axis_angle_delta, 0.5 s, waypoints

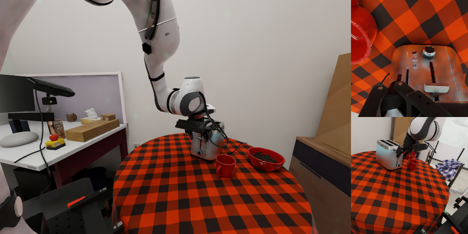R 661 35 130, 31 7 -95, -21 98 1, 80. Camera 139 -330 422, 67 70 -25, 72 -69 -1

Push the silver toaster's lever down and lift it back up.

position: 0.2 0.3 0.8; rotation: -0.19 -0.63 -0.75 1.4; gripper: 8.0
